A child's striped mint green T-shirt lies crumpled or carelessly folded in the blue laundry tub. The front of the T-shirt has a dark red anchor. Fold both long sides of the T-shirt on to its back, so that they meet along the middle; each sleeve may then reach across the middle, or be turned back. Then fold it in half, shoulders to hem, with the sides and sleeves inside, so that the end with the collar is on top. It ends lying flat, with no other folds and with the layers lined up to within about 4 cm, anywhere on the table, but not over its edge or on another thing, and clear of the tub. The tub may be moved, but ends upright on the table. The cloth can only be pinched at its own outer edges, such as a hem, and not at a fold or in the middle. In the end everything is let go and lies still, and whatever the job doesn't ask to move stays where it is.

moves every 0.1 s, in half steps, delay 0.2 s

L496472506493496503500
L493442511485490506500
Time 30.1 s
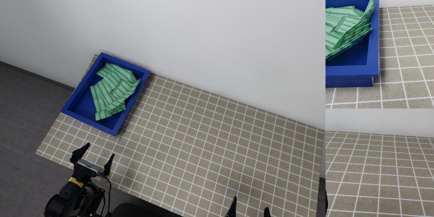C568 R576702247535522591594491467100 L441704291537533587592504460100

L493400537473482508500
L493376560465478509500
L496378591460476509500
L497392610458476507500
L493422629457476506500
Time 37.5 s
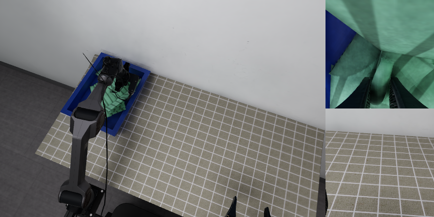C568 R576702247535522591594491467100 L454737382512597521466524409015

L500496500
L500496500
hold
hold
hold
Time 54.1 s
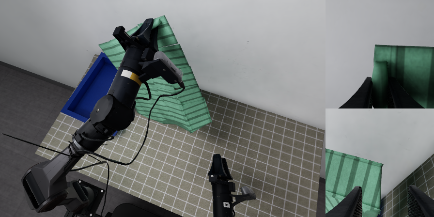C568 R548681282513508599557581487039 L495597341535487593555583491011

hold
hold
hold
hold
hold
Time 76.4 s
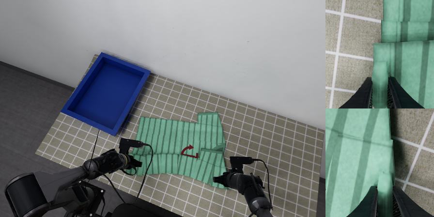C568 R565737269501598521600500499012 L463734286507598519598496482011

R494510479493500503490 L499502492
R494508483493498503490 L500502494
R497506486 L499502496
R498504490 L499502496
R499504492 L497502497
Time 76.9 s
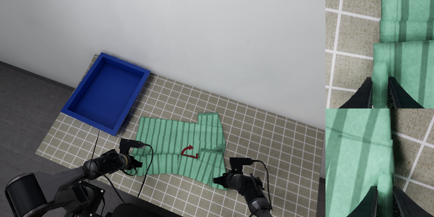C568 R565738268500598520600500499012 L464734286507598518598496483011

R498504494
hold
hold
hold
R500502500500500500521 L497500499500500500522
R500502500500500500521 L500500500500500500522
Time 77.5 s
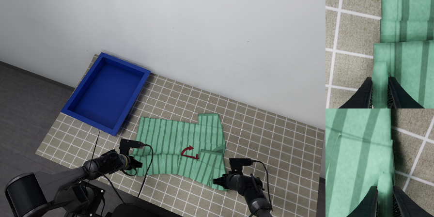C568 R564738267499598519600501500012 L464734285507598518598496483011

R500502500500500500515 L500500500500500500515
hold
hold
hold
hold
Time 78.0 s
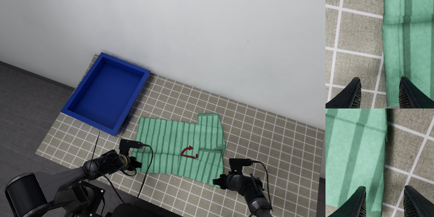C568 R564738266499598518600501500032 L463734285507598518598496483032

R507482497 L494482500
R515464494 L487466501
R523434526506500498500 L488438524500498500500
R526410563511498496500 L493420550501496502500
R524410619519496493500 L515418597504492499500
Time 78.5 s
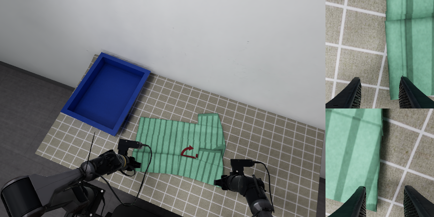C568 R565736265499598517600501500032 L462731285507598518599496483032

R520422655524494491500 L533426627506488498500
R518450673520492490500 L542452651500492500500
R514472679515494490500 L544474656495496504500
R513518670505494492500 L539526648485500510500
R512554660499496492500 L535566637476504516500
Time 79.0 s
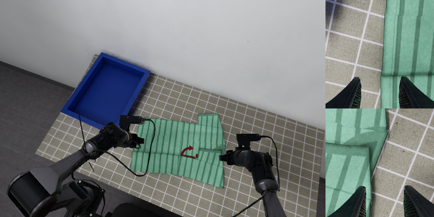C568 R570722293501596528600498502032 L467717308505598518600497491032

R509568621495498493500 L522580598476506516500
R507562585494500496500 L515572567481506512500
R503532546 L506540532489504506500
R500506523 L504516516
R500490511 L501500508
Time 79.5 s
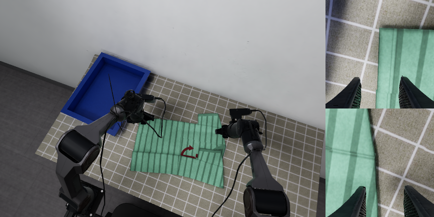C568 R572735319503597526600495504032 L473730330496600504599504489032

R500486511 L501496508
R500486511 L501496508
R500486511 L501496508
R498488507 L500498506
R500492504
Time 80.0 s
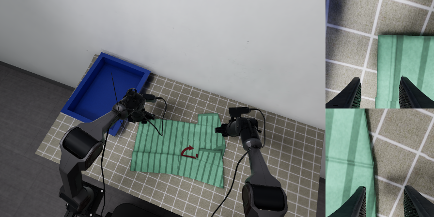C568 R572736320504597525600495504032 L473732331496600503599505488032

R499494503
R501496502
R500496500
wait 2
R492508490501496502500
R485518482501492504500
R481532477501490504500 L503524501499502496500
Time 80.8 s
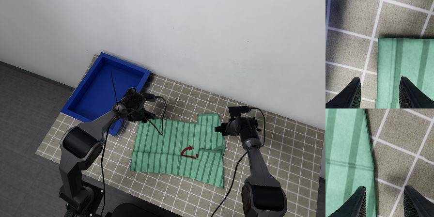C568 R572735321504596526600494504032 L473731332496600504599505488032

R478540481500490506500 L503546503500504494500
R483542489502492506500 L503552501500504494500
R490540497501496504500 L503550501
R494534500 L501536502
R496532500 L500526500
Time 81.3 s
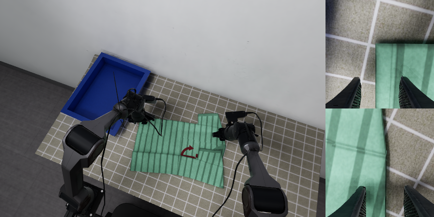C568 R570740317502597526599496509032 L474737332498600502599502486032

R495526498 L500516500
R494524496 L497516499
R496524495 L497514499
R496524495 L497516499
R496524495 L497516499
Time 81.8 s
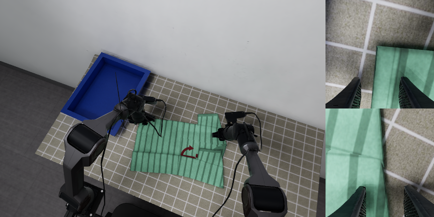C568 R570742318502596527599496509032 L474739332499600502599501486032

R496524495 L497514499
R495524493 L497516499
R497522493 L497516499
R497522493496500501468 L497514499501500502468
R497522493496500501468 L497516499501500502468
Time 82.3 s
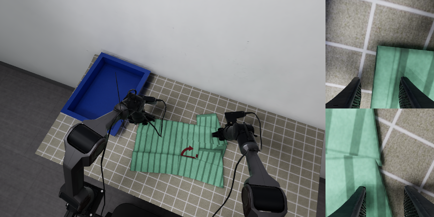C568 R569742318501596528599496510032 L474739332499600502599501486032

R501522491496500501483 L492516501501502502483
R503522490496500500489 L494516500501502502489
R503522490496500500489 L494514500501502502489
R501522491496500500489 L494514500501500502490
R501522491 L493514498
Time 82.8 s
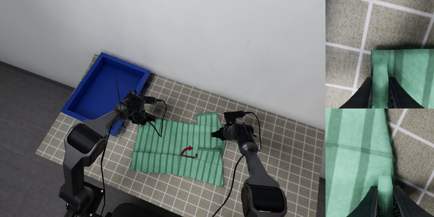C568 R568742318501596529599496510012 L475739332500600502599500486011

R503522490 L493514498
R503522490 L493514498
R503522490 L494514500
R503522490 L494514500
R503522490 L493514498
R503522490 L493514498
R503522490 L493514498
R501494491500502500490 L495488498506500500490
R502468493506502500490 L495462498511502496490
R502424499518502497490 L496420500521502492490
R503380507529502493490 L502380506531504486490
R507338525545504489490 L509342524547506482490
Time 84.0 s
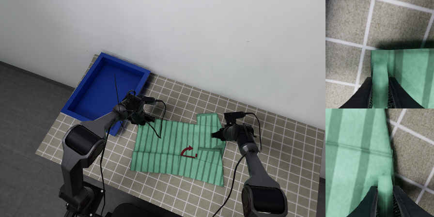C568 R568740317501595530599496510012 L474737331501600505599500485011

R510322533553506488490 L513322536556508479490
R512310538563508487490 L509310541565508480490
R516304541570510486490 L507304540571510479490
R519314555570510488490 L507326553570508486490
R523328566571510490490 L506348566565506490490
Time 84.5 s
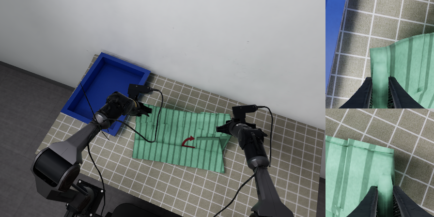C568 R569709323508581558599487504012 L475704336514592537598493480011

R522340571564508493490 L511360575557502491490
R521340573560506494490 L515356578553500488490
R522340569556504496490 L513348574552500485490
R522348564552504497490 L510346571550498485490
R518386549540502498490 L506378555538498488490
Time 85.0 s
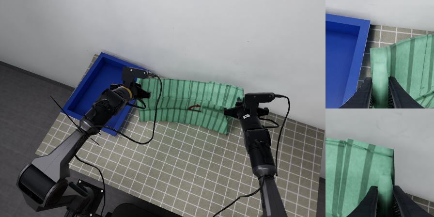C568 R573678337516550585598482492012 L477676349522569569596496474011

R519418533529504498490 L502410538527498492490
R519450516516504498490 L501450521515498494490
R517466506511504500490 L500470511509498496490
R513472501508502499490 L500478506507500497490
R513474501508502499490 L500480504507500497490
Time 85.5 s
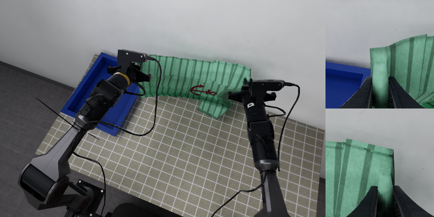C568 R574662346517532593598484488012 L478658358524554580596495474011

R513474501506502500490 L501478504507500497490
R513474501506502498490 L501480504507500497490
R511480500 L501482502506500498490
R506488498 L500486500
R502494499 L499490498
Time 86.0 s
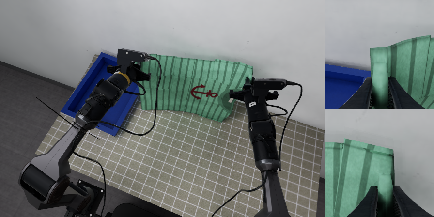C568 R575660346517530594598484487012 L478658358524553581596495474011

R502494499 L499492498
R501494497 L499494498
R499496498 L499494498
hold
hold
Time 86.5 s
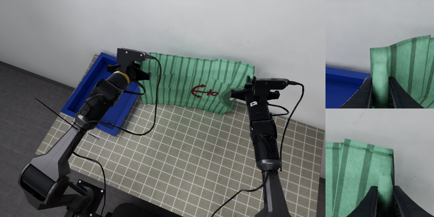C568 R576659346518529594598483487012 L478656358525552582596495474011

hold
hold
hold
hold
hold
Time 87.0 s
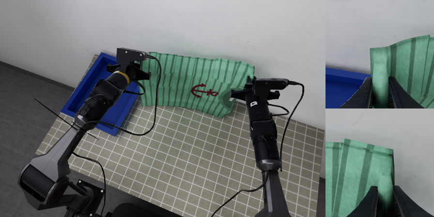C568 R576659346518529594598483487012 L478656358525551582596495474011

hold
hold
hold
hold
hold
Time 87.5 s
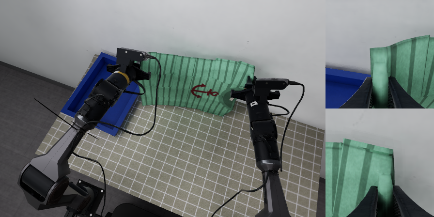C568 R576659346518529594598483487012 L478656358525551582596495474011

hold
hold
hold
hold
hold
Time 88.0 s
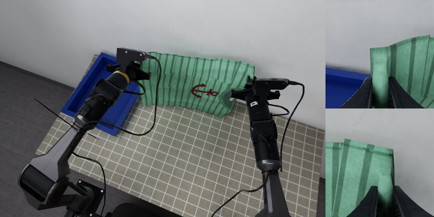C568 R576659346518529594598483487012 L478656358525551582596495474011

hold
hold
hold
hold
hold
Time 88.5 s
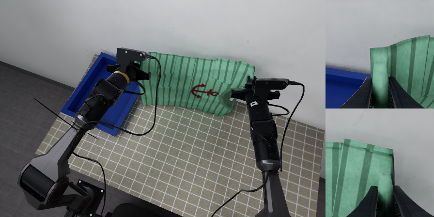C568 R576659346518529594598483487012 L478656358525551582596495474011

hold
hold
hold
hold
hold
hold
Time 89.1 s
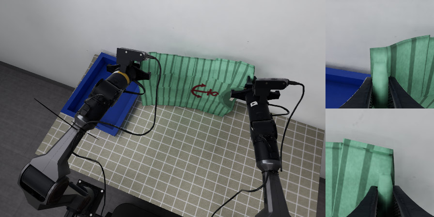C568 R576659346518529594598483487012 L478656358525551582596495474011

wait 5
R493522447488500502490 L491522448487502501490
R484544395476500505490 L482544396477502500490
R479590365452502510490 L475594362450500508490
R477626359431502511490 L479634354430496514490
R476676374418500514490 L480682369416496517490
R476708387415496517490 L481710381413496518490
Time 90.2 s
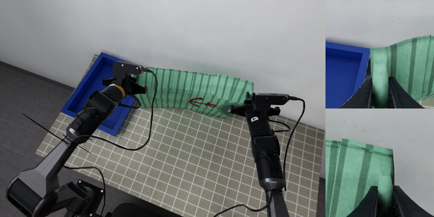C568 R574666330518543588598484488012 L475663343524563574596494474011

R478722397422496519490 L483724393421492528490
R478726402426498519490 L485728399429488540490
R479690382435496514490 L478688380442490533490
R479648360442494509490 L470646359451494523490
R479610354451492506490 L469608356459498516490
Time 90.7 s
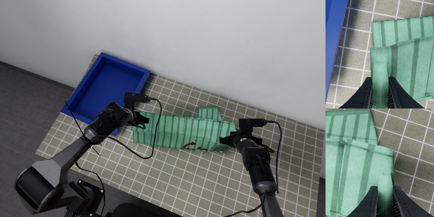C568 R569707306510584554600491497012 L472704321507595531598499482011

R478588358457492506490 L477588359464498513490
R479578384474496510490 L483578382478496509490
R480576403488502513490 L485576403489496506490
R485566431499506513490 L486568428499496503490
R492556450506510511490 L488558445
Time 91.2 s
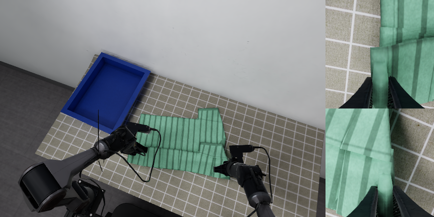C568 R565729278504596528600495504012 L467725295495600507598507481011

R496534474505508507490 L492538467
R499518487501506504490 L491522482
R500508496 L492512490
R500506494 L488510492
R500506494 L488510492
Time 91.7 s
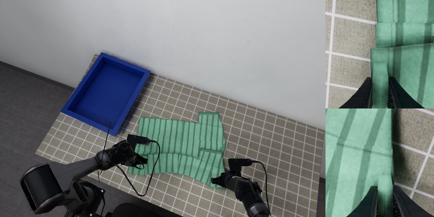C568 R563737271501595531600500500012 L466733287496600508598505483011

R500506494 L488510492
R500506494 L491508493
R500506494 L493506494
R500504496 L497504497
R500504496 L497504497
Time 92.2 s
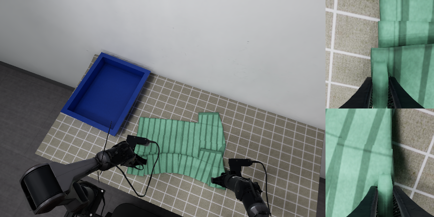C568 R563737270500595531600500499012 L466734286495600508598506483011

R500504496
R499504498
R499502498
hold
hold
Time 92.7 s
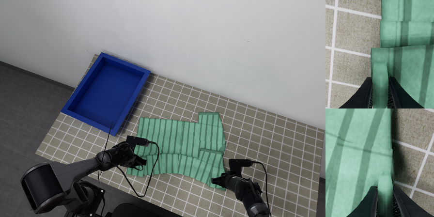C568 R563738270500595530600500498012 L465734286494600507598507483011

hold
R500500500500498500521 L500500500502500499522
R500500500500498500521 L500500500502500499522
R500500500500500500515 L501500502500498500515
L503498503
L503498503
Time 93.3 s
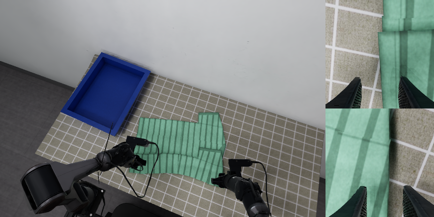C568 R563738270500595530600500499031 L465734285494600507598508483031

L503498503
L503498503
R506482498498500501500 L494480502
R509464496498498501500 L485464501
R536426499510506498500 L506440517503512497500
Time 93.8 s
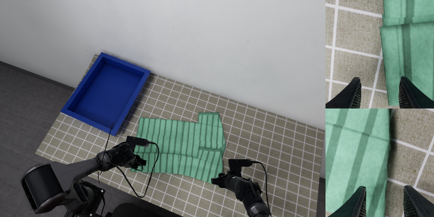C568 R563738270500595530600500499032 L465734286494600507598507483032

R557396504524514495500 L528424534506528493500
R584382483535532491500 L577428561512558491500
R599382456542544486500 L609438578514580491500
R584418438534544487500 L631454587517594494500
R561458430522536490500 L639466591518598497500
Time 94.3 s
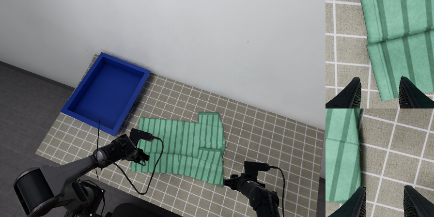C568 R574721267506591540599499486032 L472722292500599512594504466032

R532484454509520495500 L640478588520598501500
R515492477503510497500 L640486588522596502500
R507494495 L638502589524594506500
R504494499 L638518589524592508500
R504494500 L633542584523588510500
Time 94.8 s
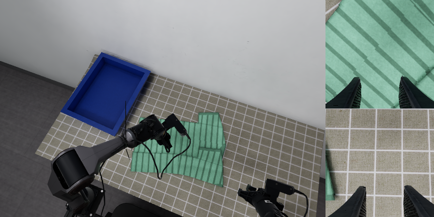C568 R584714258518586548594498467032 L502717311514597521554510417032

R504494500 L629560581522586513500
R504494500 L599562563518570513500
R503496501 L572554543514554510500
L538528520508532505500
L517506506505516502500
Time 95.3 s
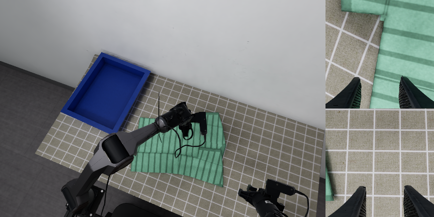C568 R584713257519586548594498467032 L527729327521595524500524403032

L506494500503508501500
L506490500
L504490499
L503492497
L501494497
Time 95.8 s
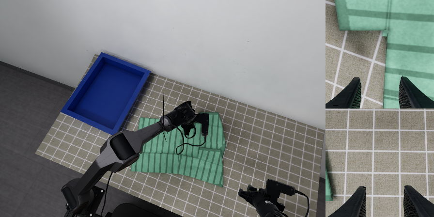C568 R584713257519586548594497467032 L530732329522595524491526404032

L502494499
L502494499
L500496500
hold
hold
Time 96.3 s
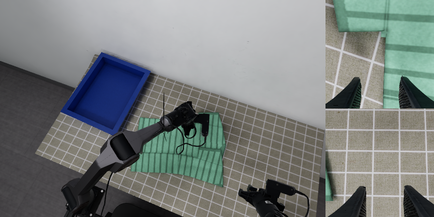C568 R584713257519586548594497467032 L530732328522595524490526404032

L499520498490504502500
L499544498482508503500
L499554496482506503500
L495556498484502502500
L496542500489498500500
L498528501493498498500
L498522501
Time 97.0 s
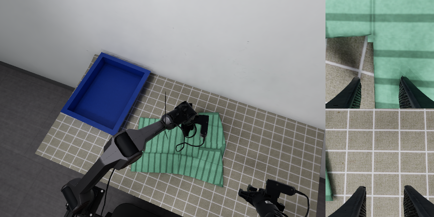C568 R584713257519586548594497467032 L531738327521596516484519403032

L498522501
L498522501
L498520501
L498522501
L496520500
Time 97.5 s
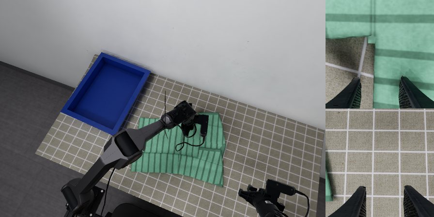C568 R584713257520585548594497467032 L531738328522596515485518403032

L496518500
L496518500
L495518498499500503468
L495516498500500504468
L492518497498500505483
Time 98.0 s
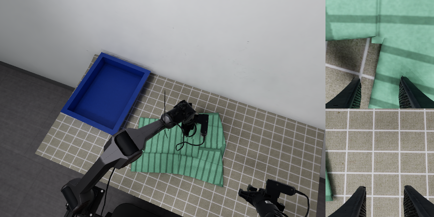C568 R584713257520585548594497467032 L531739328523596514486518403024

L492514497498500505487
L492514497500500504487
L494514496500500504487
L494514496
L494514496
L494514496
L494514496
L492514497
L492514497
L494514496
L494514496
L493496494506500504509
L493480494513500501500
L491452488528500500500
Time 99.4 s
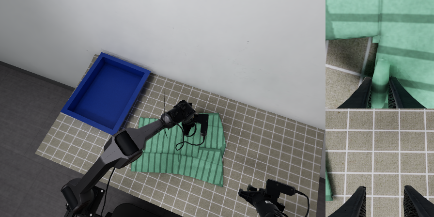C568 R584713257520585548594497467032 L531739328524596515486518403013

L493424481540500498500
L497402469549500494500
L506384466555500488500
L506386459561500486500
L504392454563500485500
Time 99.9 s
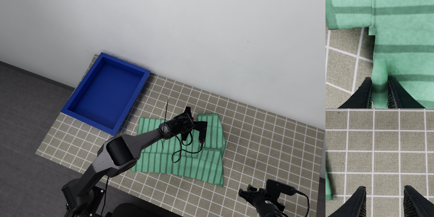C568 R584713257520585548594497467032 L528733324521592534485537408012

L503410441558500484500
L503422430553502482500
L503444422543502484500
L497460420536500487500
L492478422525498488500
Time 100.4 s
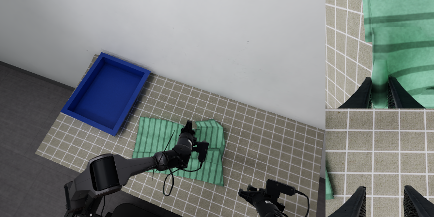C568 R584713257520585548594497467032 L527722313526574562485567427012

L491490426518496487500
L493512441513496489500
L495530453507496491500
L498532473506496493500
L499524485506498493500
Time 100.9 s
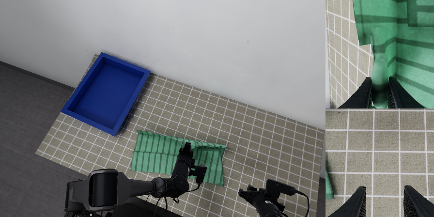C568 R584713257520585548594497467032 L526726295530563572487577438012

L501502497506498493500
L504486500505498492500
L507476502505498492500
L507474502506500493500
L507474502506500493500
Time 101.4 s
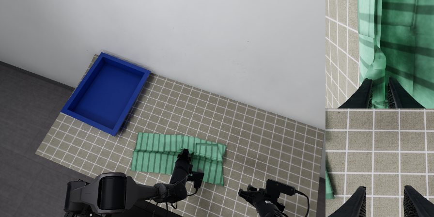C568 R584713257520585548594497467032 L525734292529563572488577438012

L505474502504500494500
L503476503504498494500
L503480503
L503486503
L503492501
